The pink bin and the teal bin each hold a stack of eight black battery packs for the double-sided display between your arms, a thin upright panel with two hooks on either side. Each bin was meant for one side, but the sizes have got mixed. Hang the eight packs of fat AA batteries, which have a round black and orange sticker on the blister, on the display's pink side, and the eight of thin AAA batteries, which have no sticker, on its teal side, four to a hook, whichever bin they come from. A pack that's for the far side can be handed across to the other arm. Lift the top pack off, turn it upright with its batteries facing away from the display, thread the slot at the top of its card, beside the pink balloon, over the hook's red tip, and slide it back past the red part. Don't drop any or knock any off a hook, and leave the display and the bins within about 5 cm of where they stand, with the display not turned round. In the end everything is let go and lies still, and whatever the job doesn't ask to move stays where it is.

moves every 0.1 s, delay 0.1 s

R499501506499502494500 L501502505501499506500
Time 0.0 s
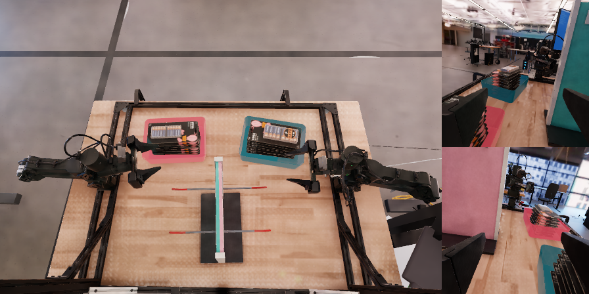C564 R549715333400506502501480598080 L444707343598496522521491403080

R499502512499505489500 L502503509501498512500
R499501515498506487500 L502503512501497515500
R498503514498505486500 L502504512501497516500
R498502515498506487500 L502505512500498516500
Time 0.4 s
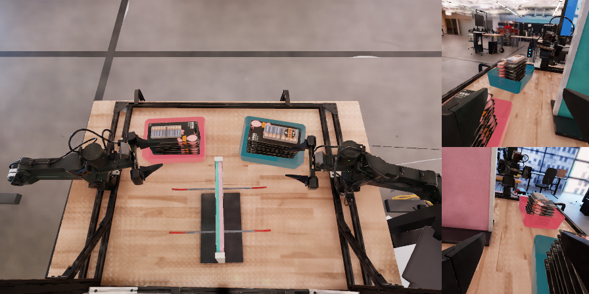C564 R549715338402520508505482598080 L445708346596511525525497403080

R498502514498505487500 L502504511500499515500
R499502514498505487500 L502504511500499515500
R499503515498505487500 L502504511500499515500
R499503515497504487500 L502505511499499515500
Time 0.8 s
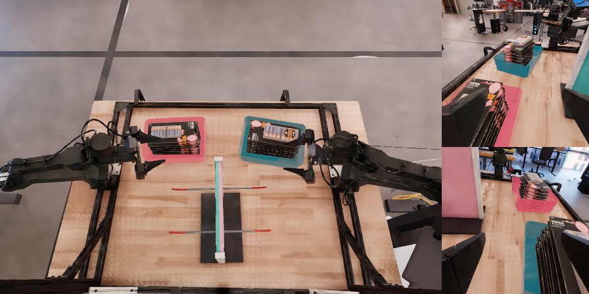C564 R548716343408537514509484598080 L445710351591531527527503404080

R499502515497504487500 L502504511499499514500
R498502514497504487500 L502504512499500514500
R498502513497504488500 L502504512499501514500
R499503515497504488500 L501504511498501514500
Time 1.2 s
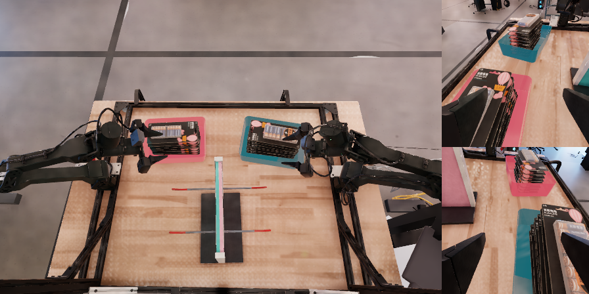C564 R548716349417554517511487598080 L446712356583549528527508404080

R499502514497503487500 L501504511498501514500
R499502514497503487500 L501504512498501513500
R499502514497503488500 L501504511498501513500
R499502515496503489500 L502504511497502513500
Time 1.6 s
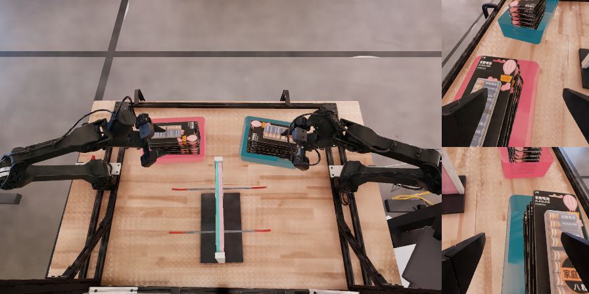C564 R548718354428567517514490599080 L447715360572564525524510403080

R499502514496503488500 L502503511497502513500
R499502514496502488500 L501504511497502513500
R499502514496502488500 L501503511497502512500
R500502514497503489500 L501504512496503512500
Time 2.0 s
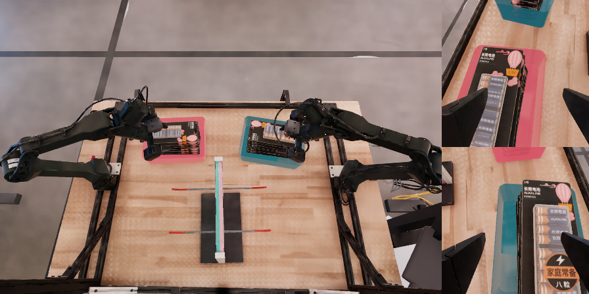C564 R547719360441579516516493598080 L447716364560577520519511402080

R499501512497502490500 L502503511496503511500
R500501509498501493500 L501502507498502507500
R500501508498501494500 L501502506498502506500
R500502508497501493500 L501503507498502507500
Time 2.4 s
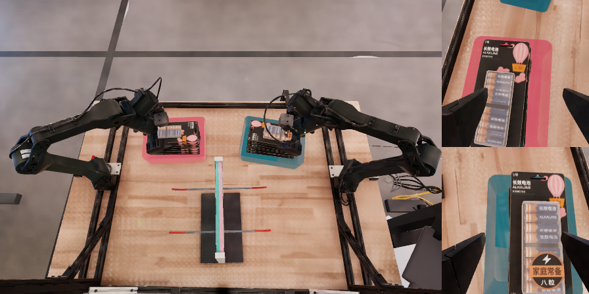C564 R547719365452587514518495598080 L447717368549586515515509401080

R500501509497501493500 L500502507498502508500
R500501506498501496500 L500501504498501505500
R500501505499501496500 L500501504498501504500
R500501505498501495500 L501502505498502505500
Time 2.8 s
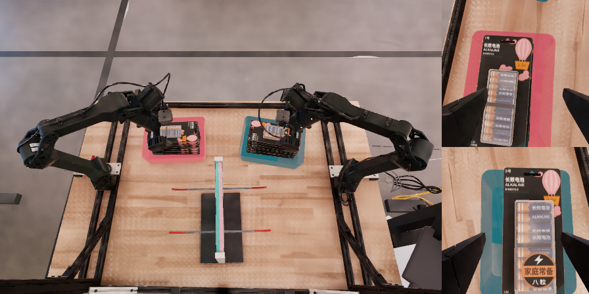C564 R547719368459591511519497598080 L448718370541590511511507401080

R500501507498501495500 L501502505498502505500
R500501506498501495500 L500502505499501505500
R500501504499501496500 L500501503499501504500
R500500504499501497500 L500501504499501503500
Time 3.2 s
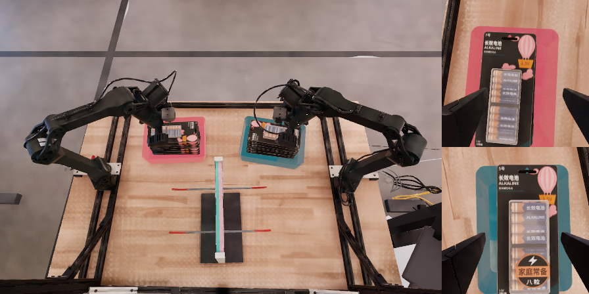C564 R547719370465593509520498598080 L448719372536593508509505401080

R500501504499500497500 L500501504499501503500
R500501505498500496500 L500501504498501504500
R500501505498501496500 L501501503498502504500
R500501505498501496500 L501501504499502504500
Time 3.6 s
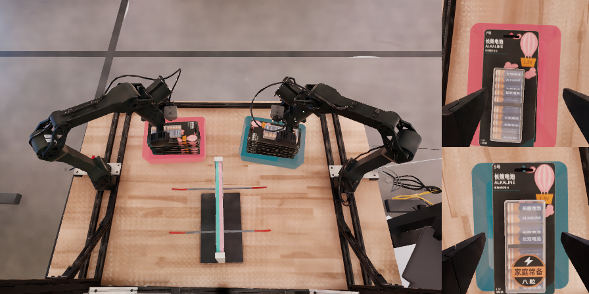C564 R547720372470595507520499598080 L448719374531595506507504400080

R500501504499501497500 L501501504499501503500
R500500504499500497500 L500501504499501503500
R500500505499500497500 L500502504499501503500
R500501505499500496500 L500501504499501504500
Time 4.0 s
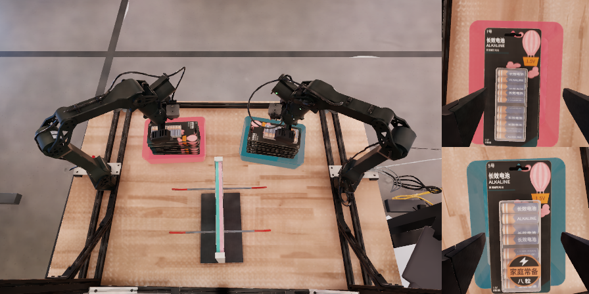C564 R547720373474596506521500598080 L448719375527596504505503400080

R500501505498501496500 L500501504498501504500
R500501503498501497500 L500501503499501503500
hold
hold
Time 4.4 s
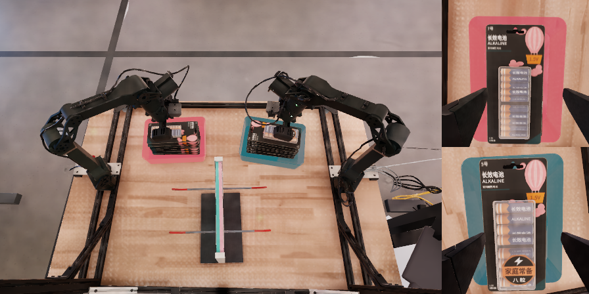C564 R547720375478597504522501598080 L448720376523597502503501400080

hold
hold
R497504498501499501500 L500505502
R494507497 L501510503
R492509497501499502500 L501513503499500501500
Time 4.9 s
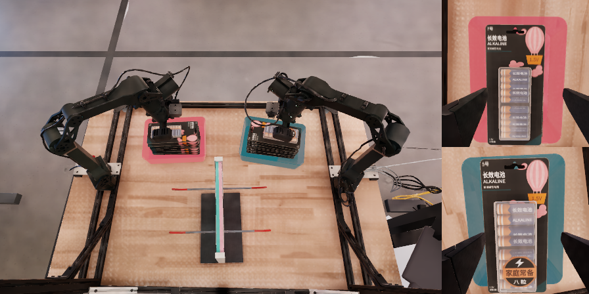C564 R546720375478597504521501598080 L448720376523597502503501400080

R492509497 L501513503
R494511498501499501500 L501512503499500501500
R496512499 L501512504
R497511501 L501513502
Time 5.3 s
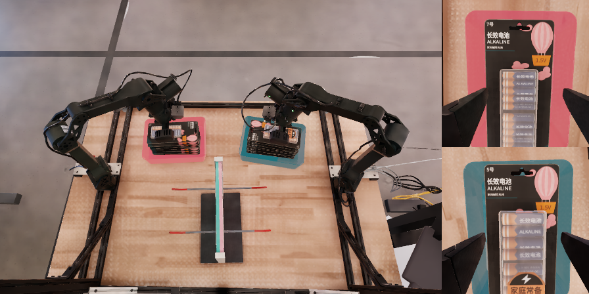C564 R543725373475597505520500598080 L449726378521598501503500400080

R498509501 L502513501500501501500
R499507500 L503511500
R499505500 L502509500
R500503500500500500460 L501507500
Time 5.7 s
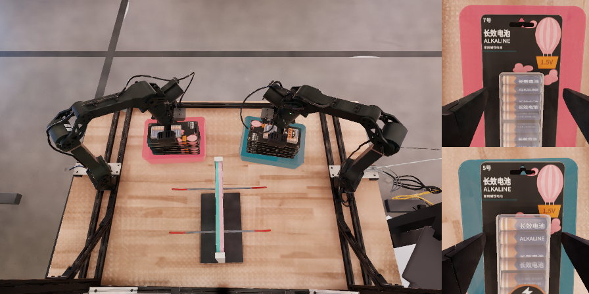C564 R542728374475597506519499598080 L450731379521598501503500400080

R501502500500501500460 L501505500
R501501500500501500460 L501503499500500500460
R501500500500500500460 L500501500500500500460
R501500500500500499460 L500500500500500500460
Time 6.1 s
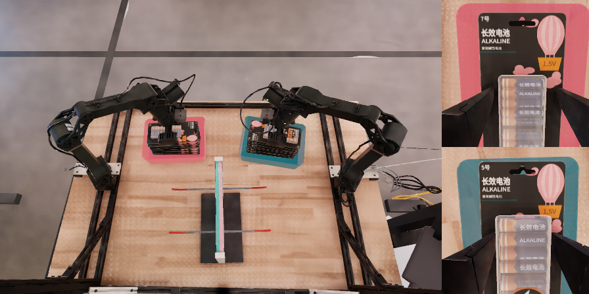C564 R542728374475597506520499598056 L450732379521598501502500400059

R501500500500500499460 L500500500500500500460
L500500500500500500460
L500500500500500500460
R499497501
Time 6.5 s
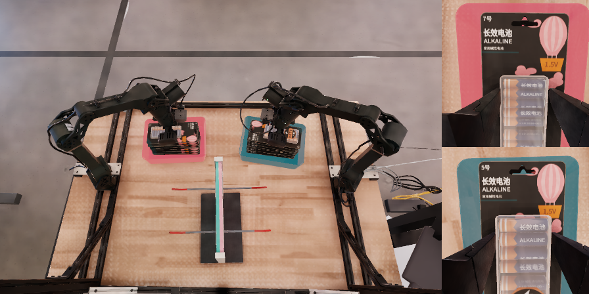C564 R542728374476597506520499598056 L450732378521598501502500400050

R500495501
R500491500 L500497500
R500489500 L500495500
R500487500 L500491500
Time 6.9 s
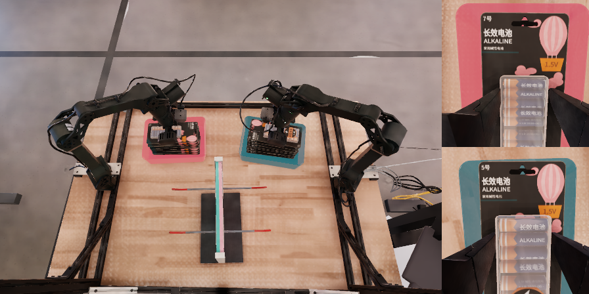C564 R542727374476597506520499598056 L450732378520598501502500400050

R500487499 L500489500
R499489499 L500487500
R499492500 L500487500
R500496500 L500490500
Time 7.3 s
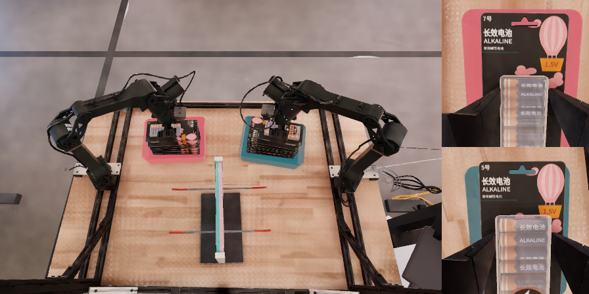C564 R542722374476597506520499598056 L450728379520598501502500400050

L500493500
L500495500
L500497500
hold
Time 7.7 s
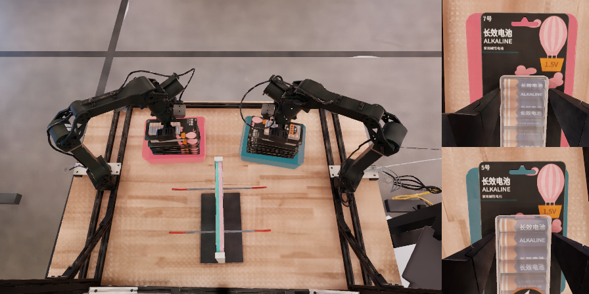C564 R542721374476597506520499598056 L450725379520598501502500400050

hold
hold
R500496496503500503490 L500496495503499497490
R500493492505501506490 L499493491505498494490
R500493489507501507490 L500493488506498493490
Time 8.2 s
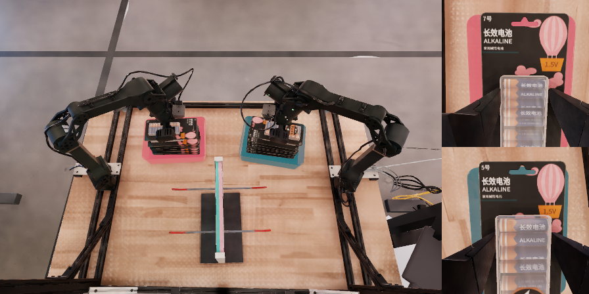C564 R542720373474596508520497598056 L450724377523597503503502400050

R500494489506501506490 L499494488506498493490
R500495489506501506490 L499495487506499493490
R500495489506501506490 L499495487505499493490
R500495488505501506490 L499496487505499494490
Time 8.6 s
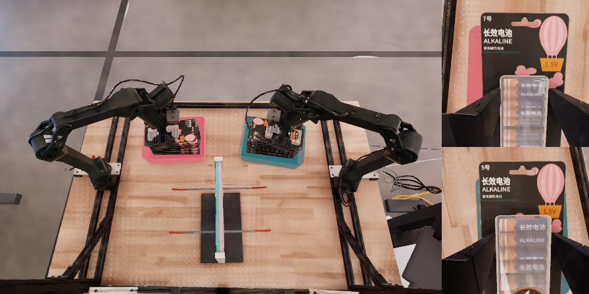C564 R542718368466592517522490597056 L450721372533594511506510401050

R500495488505501506490 L500496487505499494490
R500496488505500506490 L499496487505499493490
R500496488504500506490 L499496487504499493490
R500496488504500506490 L499496487504499493490
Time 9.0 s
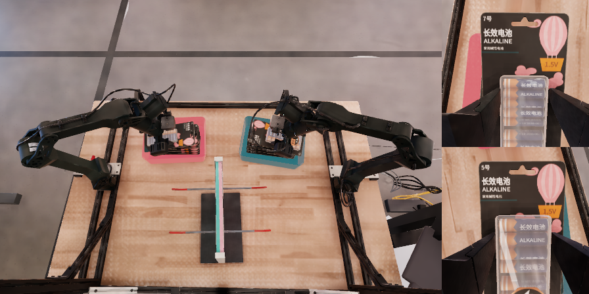C564 R542716363458588523523485596056 L449719367541589518508516402050

R500496488504500506490 L499496486504500493490
R500497488504500506490 L499497486504500493490
R500497488503500506490 L499497486503500493490
R500496488503499507490 L499497487503500493490
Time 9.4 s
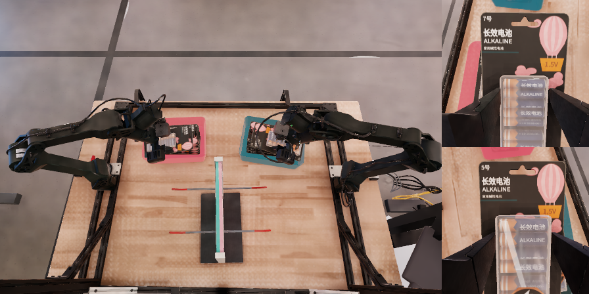C564 R542715359452583528524482595056 L449718362549585522510520402050

R500496488503499507490 L499497487503500493490
R500497488503499507490 L499497487503500493490
R500497488503499507490 L499498486503500492490
R500497488503499507490 L499497486503501492490
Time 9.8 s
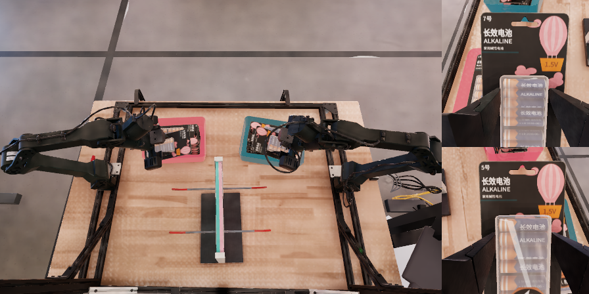C564 R542714353444577531525480595056 L448716356558577526512523403050

R500497488502499507490 L499498486502501492490
R501497487502499507490 L499497486502501492490
R500497487502498507490 L499496487502501492490
R500498487502498508490 L499496487502501492490
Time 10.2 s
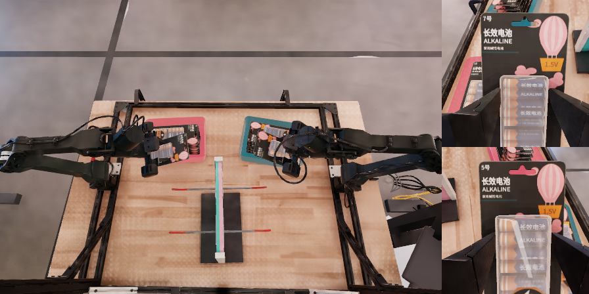C564 R542713348436570532525479595056 L448715350567570527513524404050

R500497488501498508490 L499497486502502491490
R501497488501498508490 L499497486501502491490
R500497488501497508490 L498498486501502491490
R500497487501497509490 L499497486501502491490
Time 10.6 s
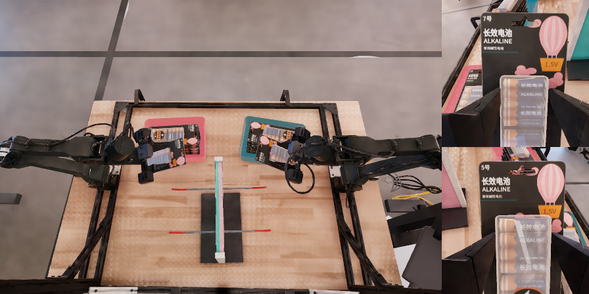C564 R542712343428562531524480595056 L448714345575561526514525404050

R500497487501497509490 L499497486501502492490
R501497487501497509490 L499497486500502491490
R501497487501497509490 L499498486500503491490
R501498487501496509490 L499497486500503491490
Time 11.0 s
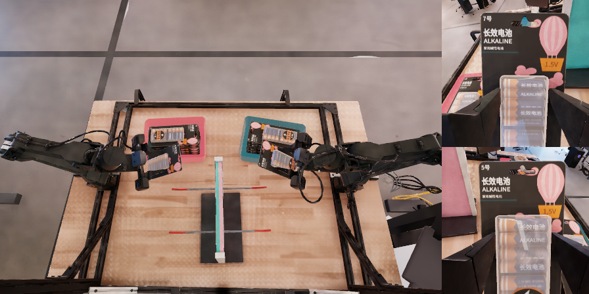C564 R542711338419552529522481596056 L447712339583551524514523404050

R500497488500496510490 L499496486500503492490
R501498488500496509490 L498497486500503492490
R501497487500497509490 L498497486500503491490
R501497487500497509490 L499498486500503491490
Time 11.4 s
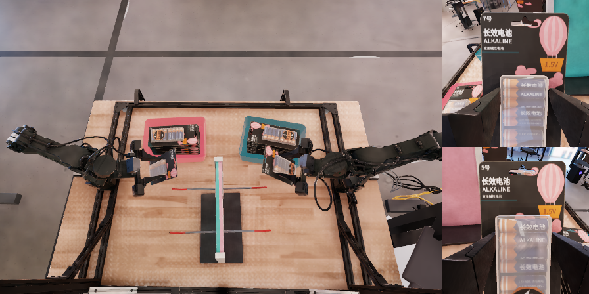C564 R542710333412541524519482597056 L447711333589540520512522403050

R501497488500496509490 L499497486499503492490
R501497487499496509490 L499497486498503492490
R501497487499496509490 L498497486498503492490
R501497487499496508490 L498497486499503492490
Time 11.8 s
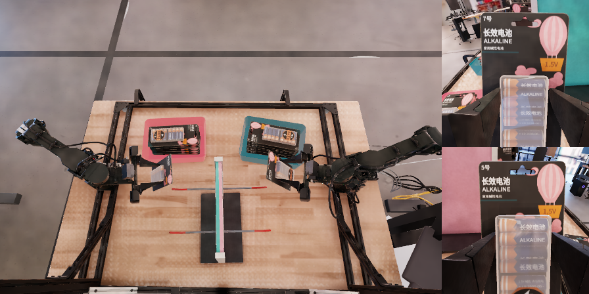C564 R542710328407531520516484597056 L446710328594531516510519402050

R501497488499497508490 L498496486499502492490
R501497487499497508490 L498496486498502492490
R501497487499496508490 L498497487498503492490
R501497487498496508490 L499498487498503493490
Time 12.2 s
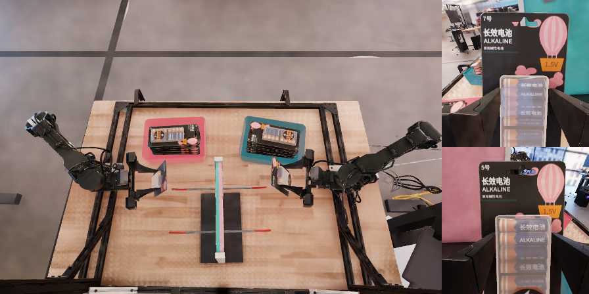C564 R542708322403519514512488599056 L445708322597520511508515402050

R501497487498496507490 L499497486498503494490
R501497487498497507490 L498497486497502494490
R501498488498497506490 L498497487497502494490
R501498492499498504490 L499499491498502496490
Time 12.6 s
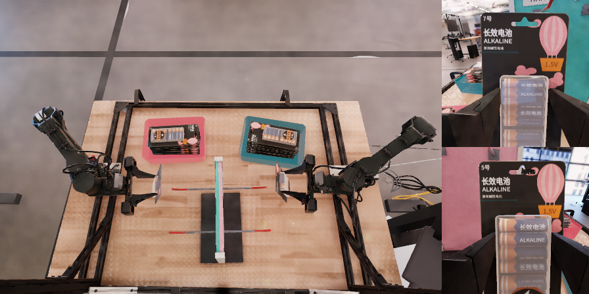C564 R542707317401509509508491599056 L444706317599510507506509401050

R501499493499498503490 L499498492499502497490
R500499492499498504490 L499499491499501497490
R500498492498498504490 L499498491498501497490
R500498492498498503490 L500499492498501497490
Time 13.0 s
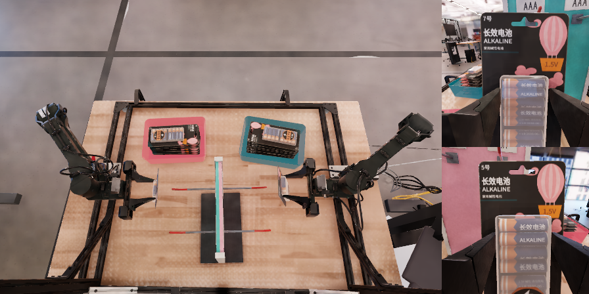C564 R542707314400504506505493600056 L444705313600505505504506400050

R500498492499498503490 L500500492498501497490
R500499493499498503490 L500499493498501497490
R500499494498498503490 L500499494
R500499497 L500499496
